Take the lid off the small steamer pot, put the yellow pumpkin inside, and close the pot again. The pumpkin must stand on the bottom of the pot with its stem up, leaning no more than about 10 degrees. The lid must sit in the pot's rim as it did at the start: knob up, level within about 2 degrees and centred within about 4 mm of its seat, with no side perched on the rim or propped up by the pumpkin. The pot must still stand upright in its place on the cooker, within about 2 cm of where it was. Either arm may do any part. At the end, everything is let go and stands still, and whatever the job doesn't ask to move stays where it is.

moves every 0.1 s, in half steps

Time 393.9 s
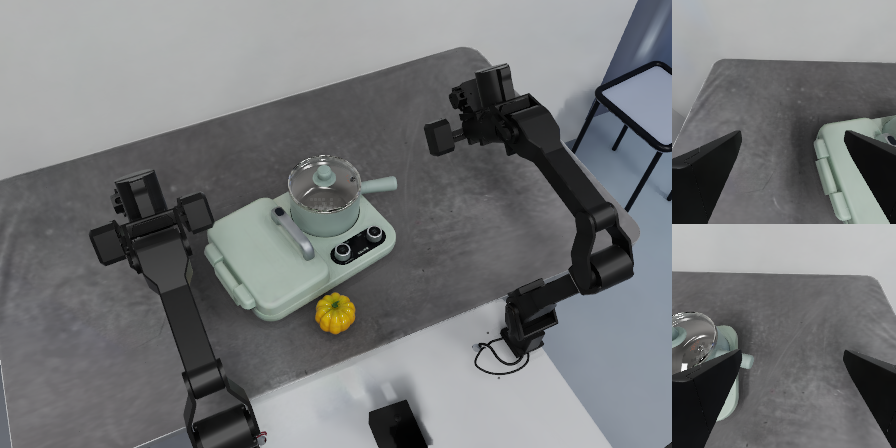C553 R559722480467565568589498545087 L423716417468563571590497543086

L505500509500502500500
L520502538498510499500
L540504574496520498500
L567510607495530497500
L595518626494536499500
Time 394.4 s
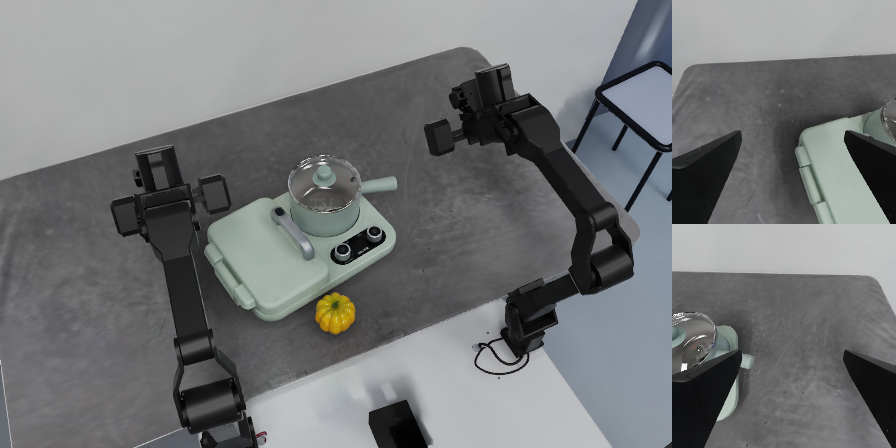C553 R559722480467565568589498545087 L433718434480565573596497529086

L627530639494542499500
L651542639493544501500
L671556629491546500500
L685566609491544500500
L684566584493540501500
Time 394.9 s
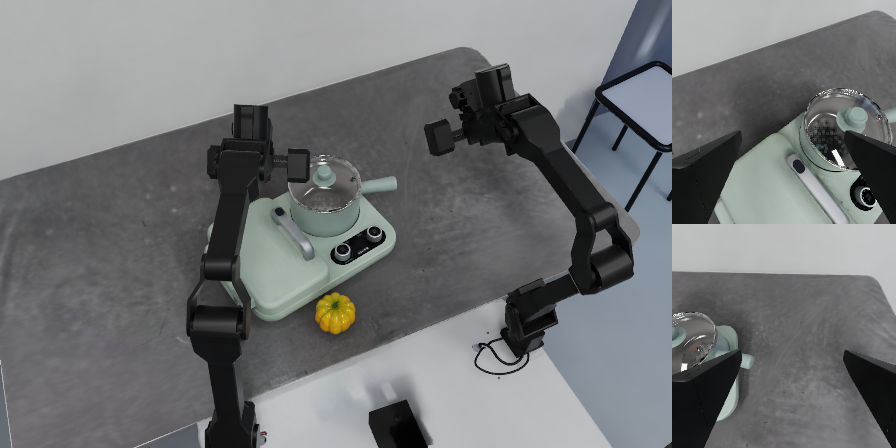C553 R559722480467565568589498545087 L473732465508571570600497491086

L665562558495534502500
L629550536496526500500
L577530520497514501500
L530512507
L504500502
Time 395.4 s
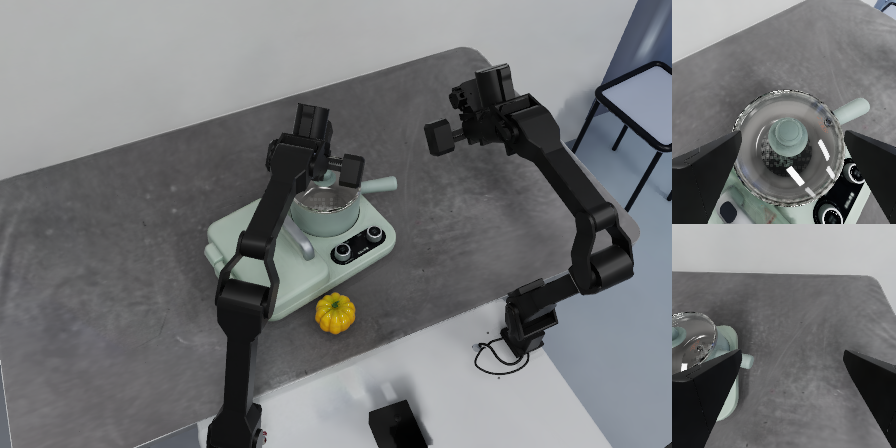C553 R559722480467565568589498545087 L496741472519573565597497475086

hold
hold
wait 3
L500508504502500501464
L501516507500500500464
L500520509500500500478
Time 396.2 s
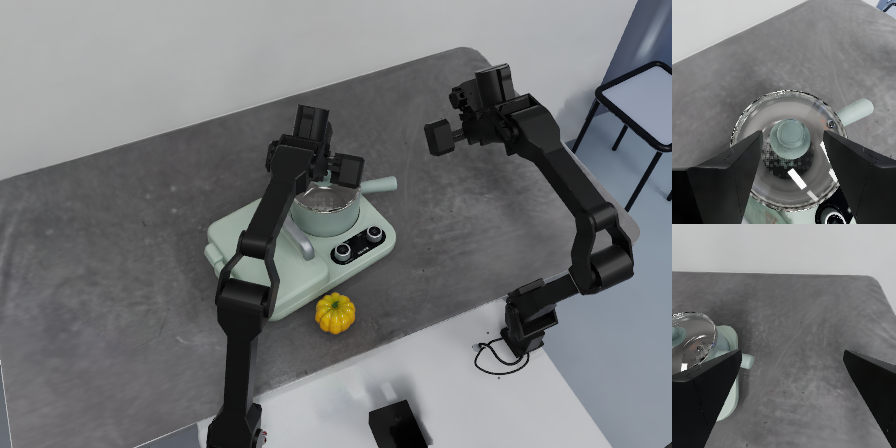C553 R559722480467565568589498545087 L496743473518573566597498476046

L501516507
L499516506500500500507
L502514505
L500516504
L500512504
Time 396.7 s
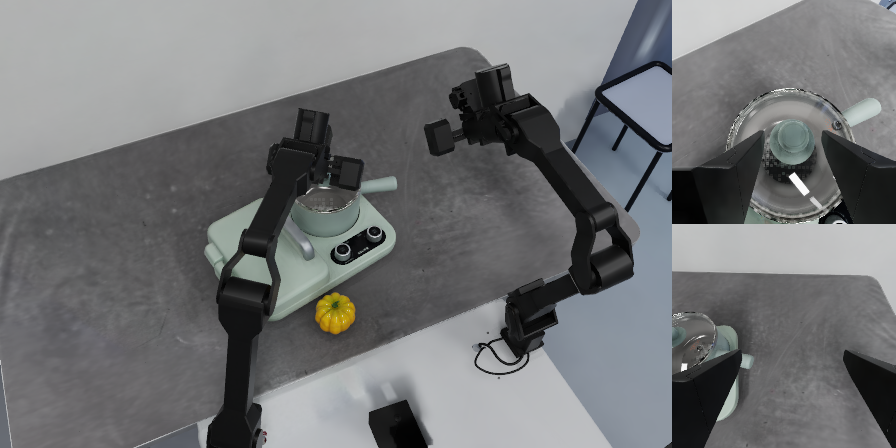C553 R559722480467565568589498545087 L496746475518573566597498476048

L500512504
L503510504
L501510503
L499510502
L501510503
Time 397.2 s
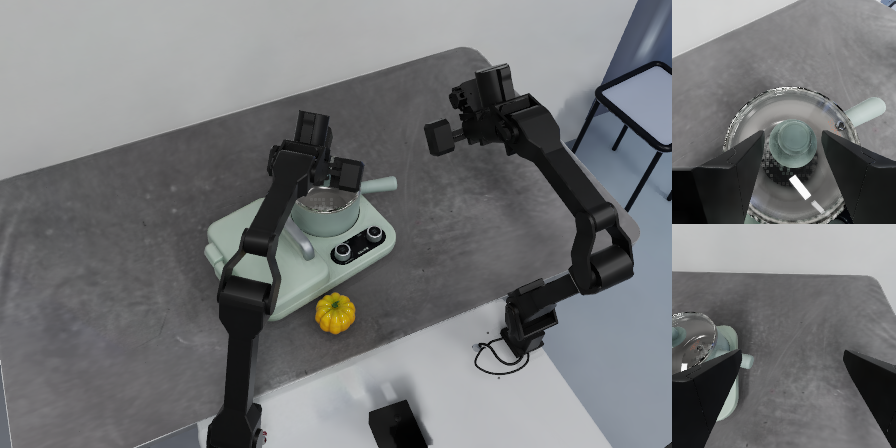C553 R559722480467565568589498545087 L496748476518573566597498476048

L501510503
L501512503
L500510504
L500512504
L500510504
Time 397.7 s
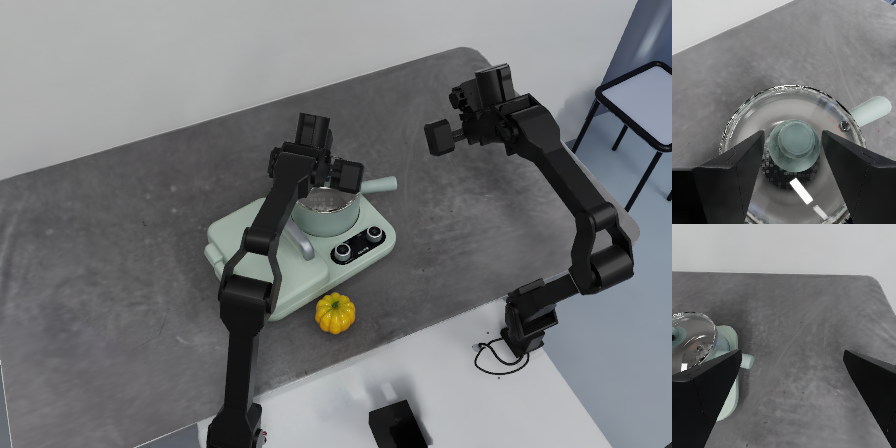C553 R559722480467565568589498545087 L496750476518573566597498476048

L501510503
L502508501
L500504500
hold
hold
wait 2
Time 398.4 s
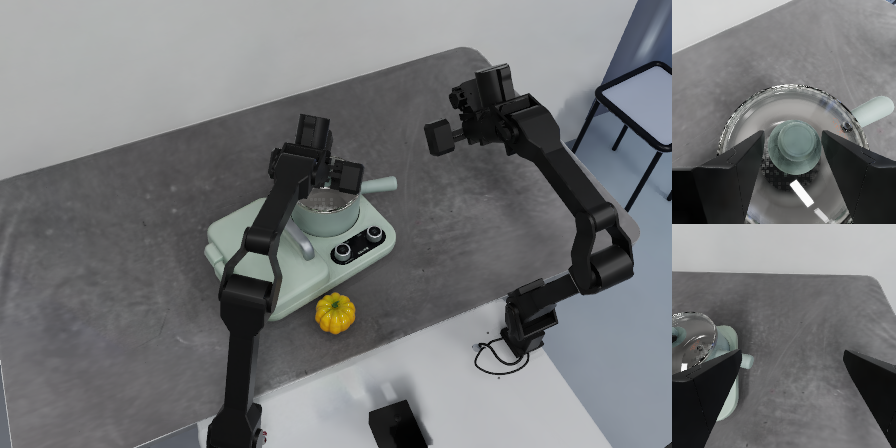C553 R559722480467565568589498545087 L496751477518573566597498476048

L500502500500500500460
L500502500500500500460
L500502500500500500466
L498500499500500500476
L500500500500500500476
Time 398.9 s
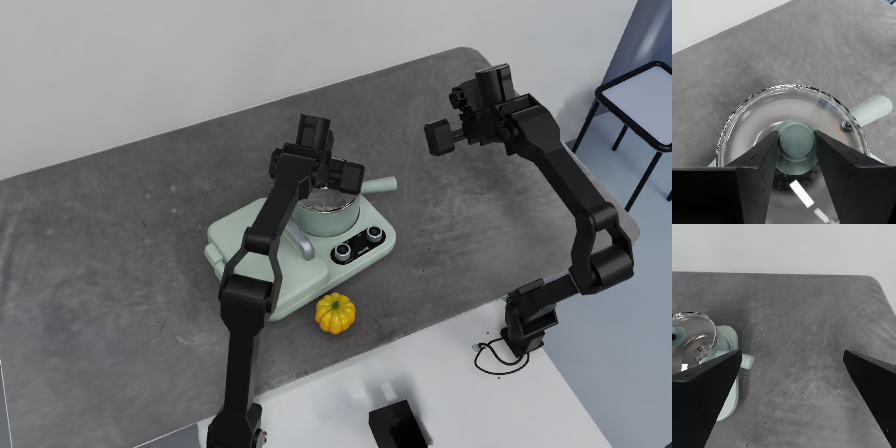C553 R559722480467565568589498545087 L497751477519573566597498475025

L500498500500500500476
L500486500
L500474500
L499464502
L499462502
L502468501
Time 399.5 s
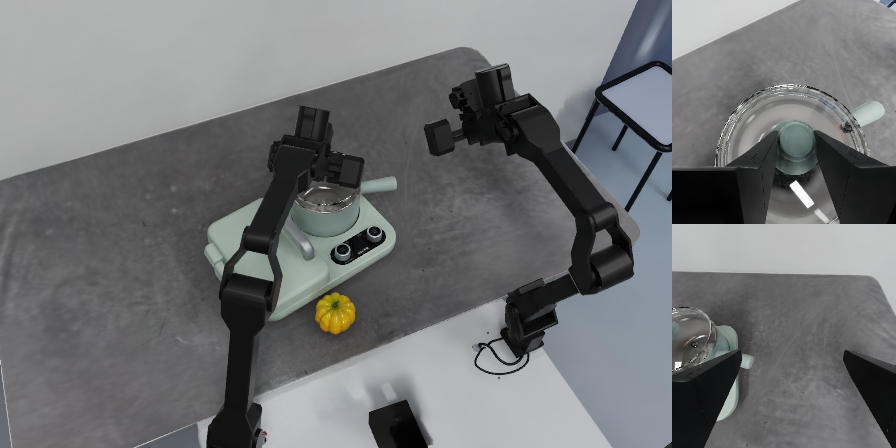C553 R559722480467565568589498545087 L496746477518573565597498475025

L502480501
L502488501
L502494501
L502496501
L502494501
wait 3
L485494495500498500490
L449486483500492500490
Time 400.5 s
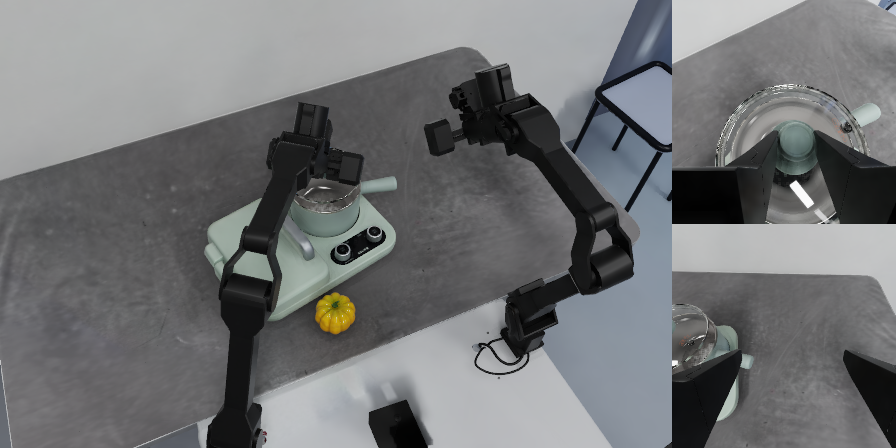C553 R559722480467565568589498545087 L494744476518573566597498477025

L402476463500482500490
L362470440500474500490
L347470417500470500490
L346480399500468500490
L363490392500468500490
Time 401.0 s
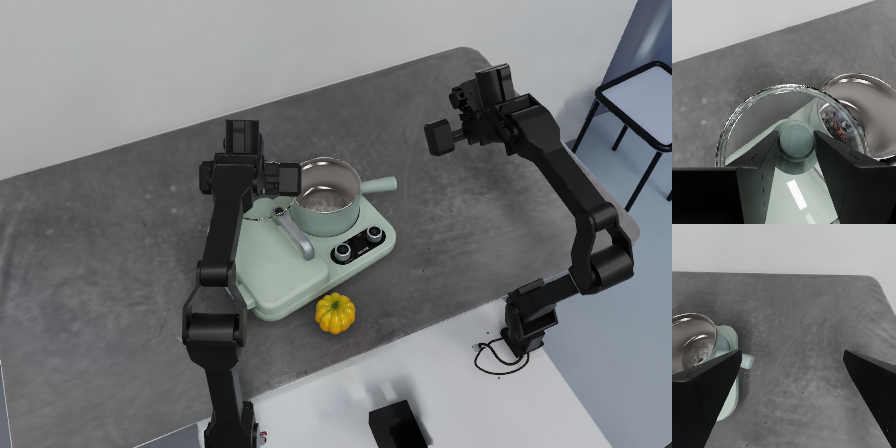C553 R559722480467565568589498545087 L460737457502573568600498500025

L387500396500472500490
L419506413500478500490
L453508445500486500490
L482504476
L498500495
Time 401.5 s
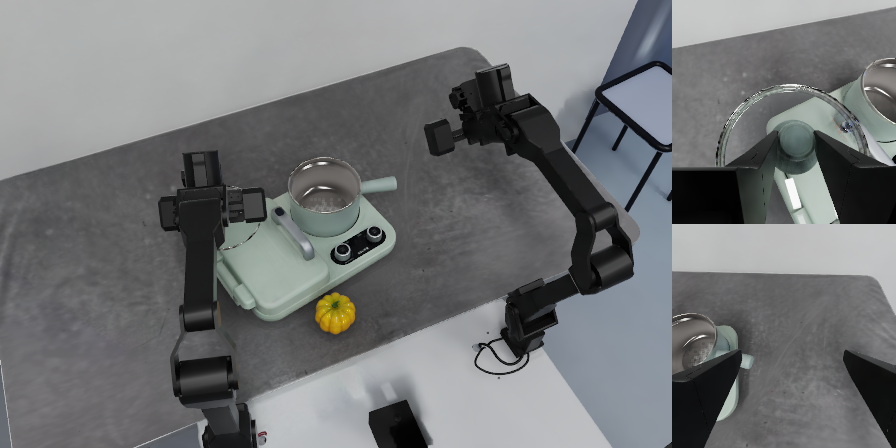C553 R559722480467565568589498545087 L446737442492573568599498513025

hold
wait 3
R492504498498498499500
R470518493496490498500
R439536480491480496500
R410554466488470492500
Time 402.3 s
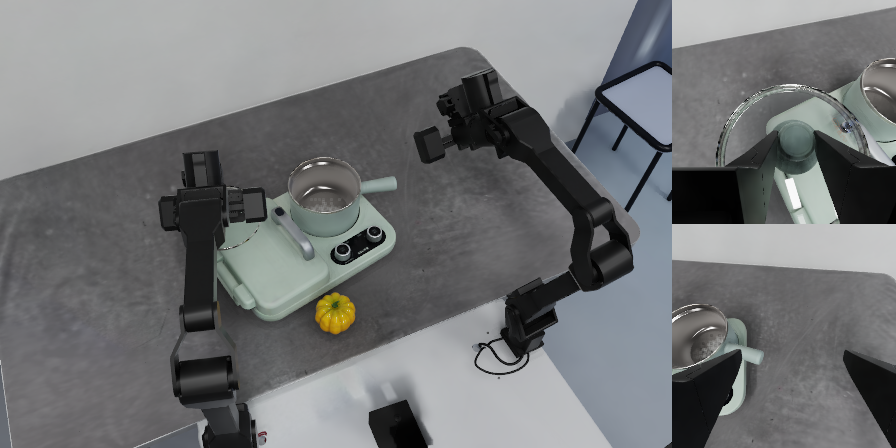C553 R551727477463569562585498553087 L446737442492573568599498513025

R390568448485462491500
R377580429484456488500
R372590407483452485500
R375594384483448483500
R388596366484448482500
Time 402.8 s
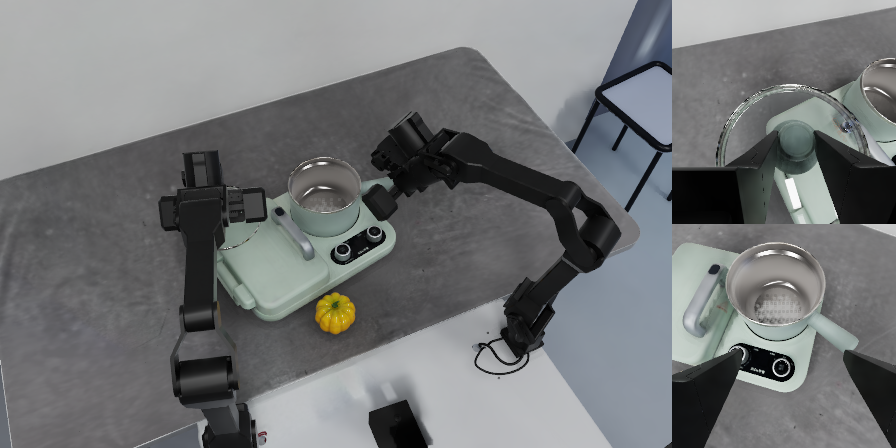C553 R522748454452581534557499582087 L446737442492573568599498513025

R407596355486448478500
R426592352488450479500
R446584356491454481500
R466572369495460482500
R481560390496466485500
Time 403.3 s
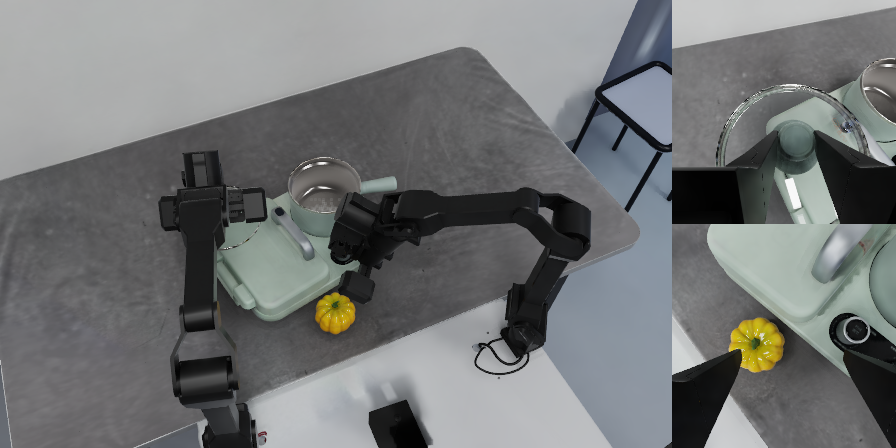C553 R509769418459591509519500598087 L446737442492573568599498513025

R492546419497474488500
R497528450499484493500
R500510480499494497500
hold
hold
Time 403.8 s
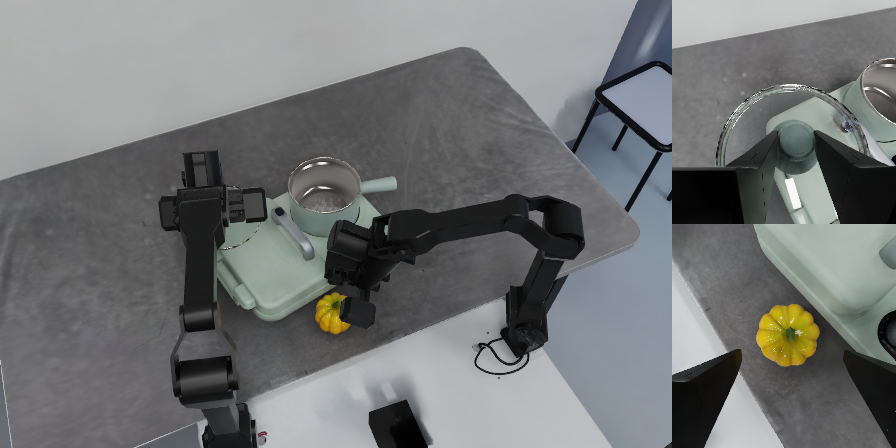C553 R509773410462593504510500599087 L446737442493573568599498513025

hold
hold
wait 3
R495506502500500500460
R491512500501500498460
R490514502500500500460
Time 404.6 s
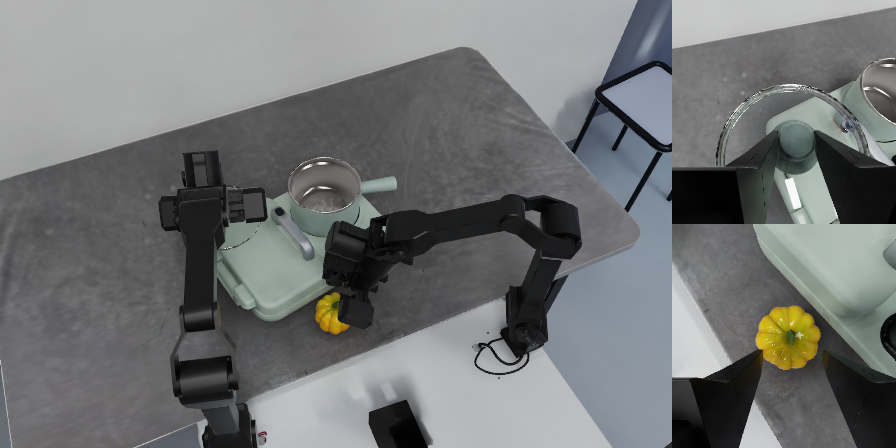C553 R508775410462593504510500599039 L446737442493573568599498513025

R491512500500500500481
R493512501
R493510501
R493508501
R493508501
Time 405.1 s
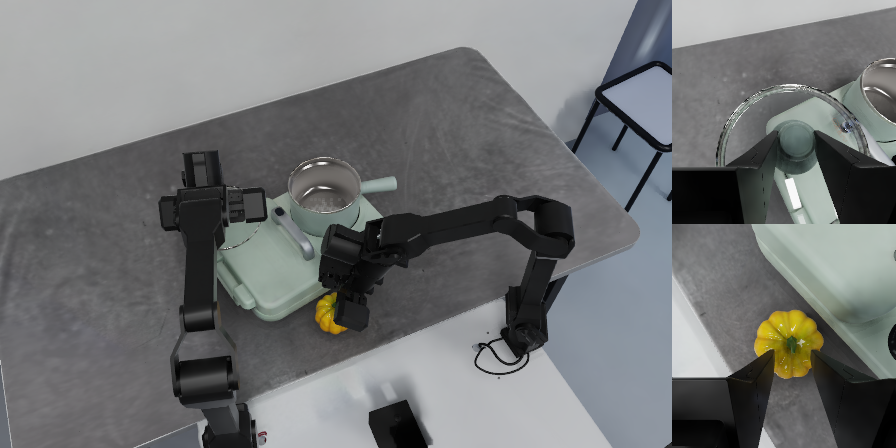C553 R506777410462593504510500599030 L446737442493573568599498513025

R496508500
R496508500
R497506501
R497506501
R496508500
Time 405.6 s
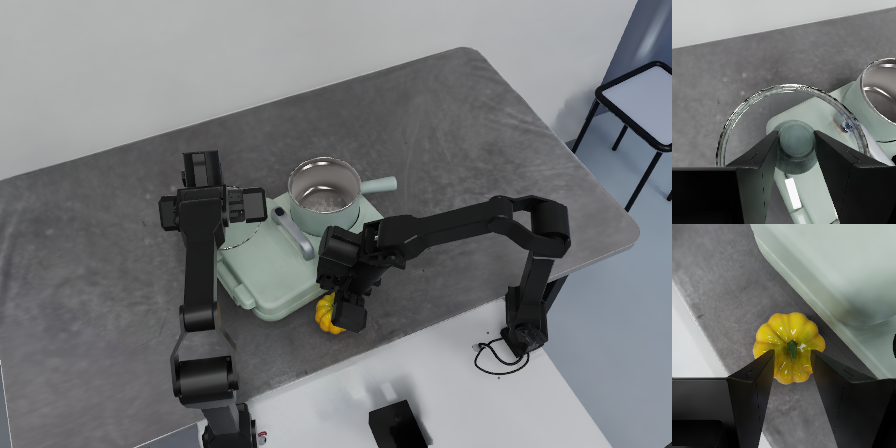C553 R505778410463593504510500599030 L446737442493573568599498513025

R493508501
R495508502
R494508499
R496508500
R495508502
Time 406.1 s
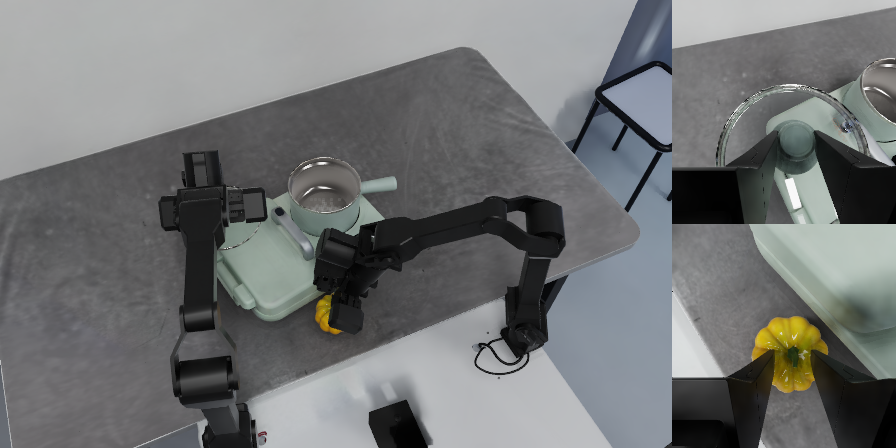C553 R504780410462593504510500599030 L446737442493573568599498513025

R497504501
hold
hold
hold
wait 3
R499500502500500500470
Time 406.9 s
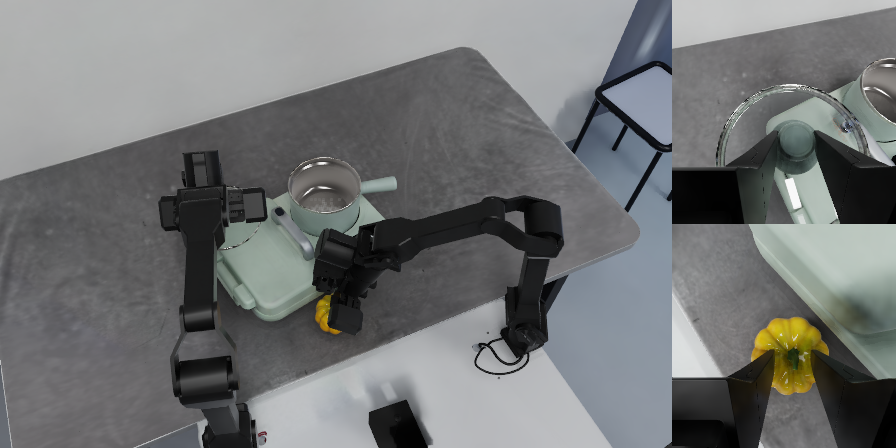C553 R503780410463593504510500599023 L446737442493573568599498513025

R501500503502500501470
R501500503500500500484
hold
R500498500
hold
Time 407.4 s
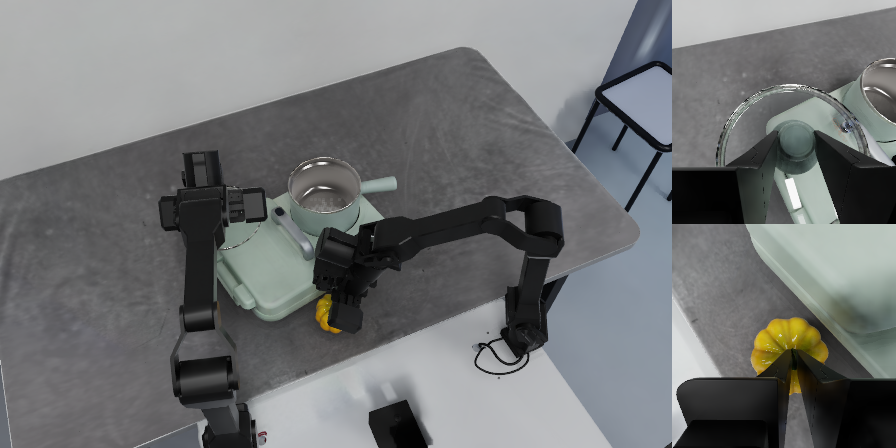C553 R503780411463593504511500599003 L446737442493573568599498513025

R500486500
R500476500
R500468500
R500470500
R499468497
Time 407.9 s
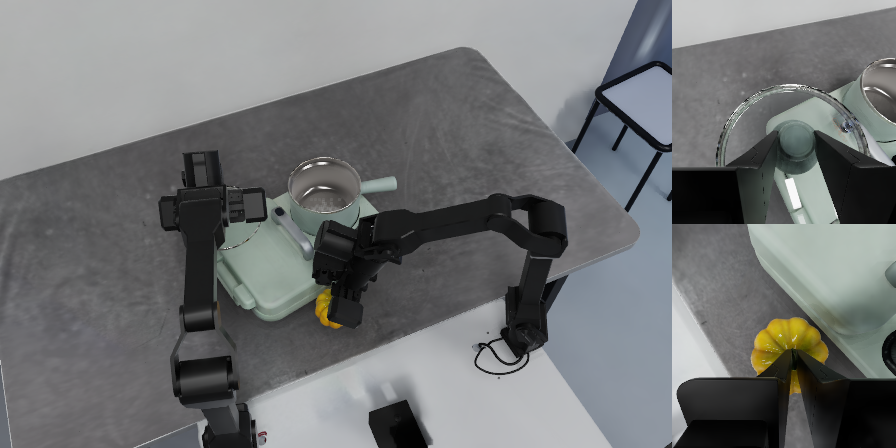C553 R503774411463593504511500599003 L446737442493573568599498513025

R500468500
R500470500
R500472500
R500470500
R500468500
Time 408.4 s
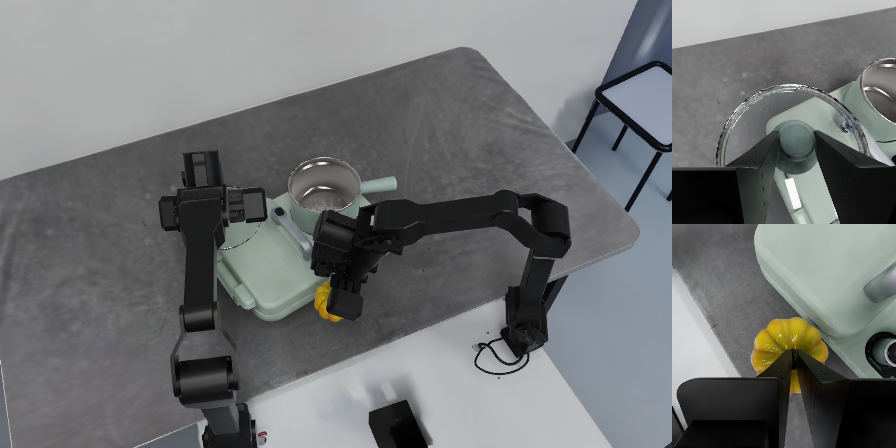C553 R503767411463593504511500599003 L446737442493573568599498513025

R500468500
R500468500
R500468500
R501472498
R500472500
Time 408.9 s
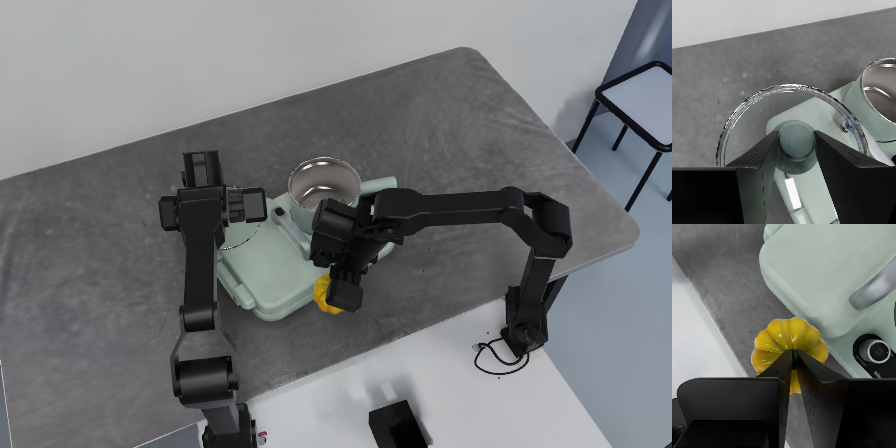C553 R503760411463593504511500599003 L446737442492573568599498513025

R500470500
R500470500
R501470498
R501470498
R500470500
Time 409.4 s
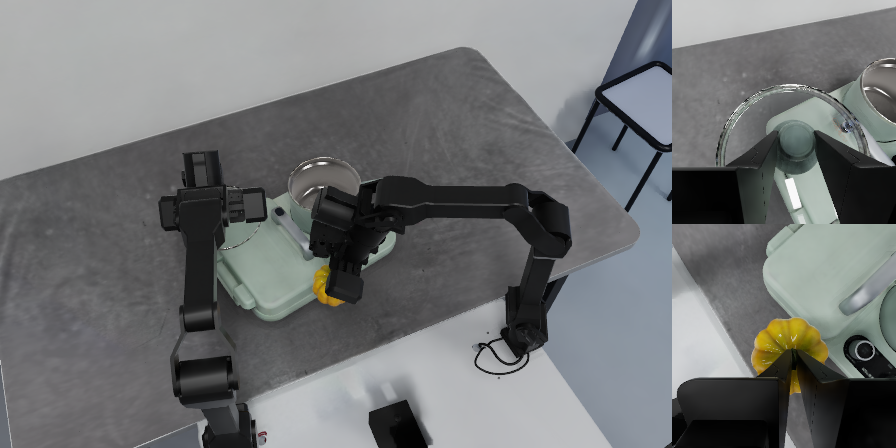C553 R502752411462593504511500599003 L446737442492573568599498513025

R500472500
R503484499
R500494500
hold
hold
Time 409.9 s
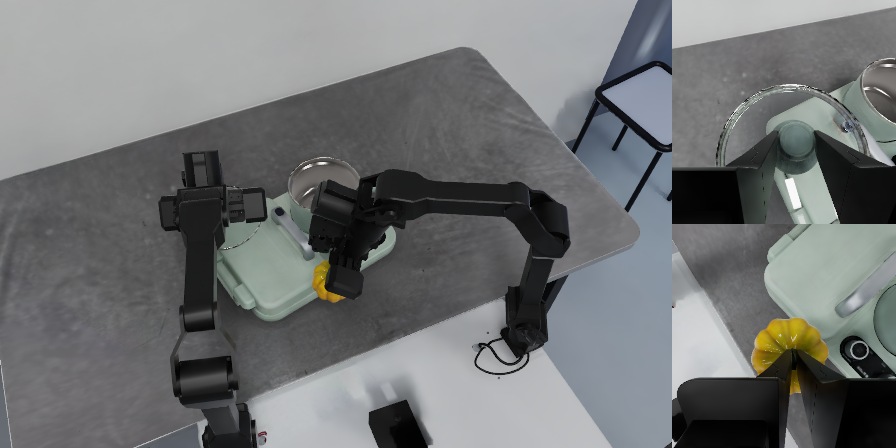C553 R502749411462593504511500599003 L446737442492573568599498513025

hold
hold
R493494519501506503498
R477476573503520508498
R467454641504536515498
R472438692507546519498
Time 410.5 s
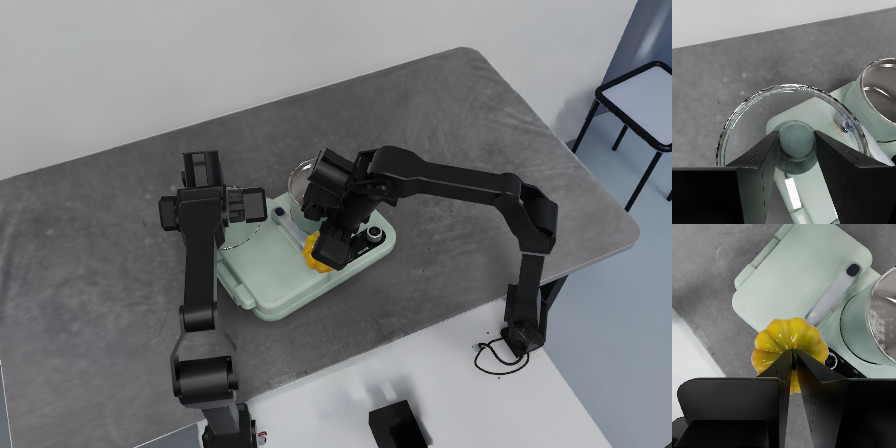C553 R497743430457590512527500596003 L446737442492573568599498513025

R492440710507550519498
R512450687508544517498
R517468625505528509498
R508486550503512504498
R500498509
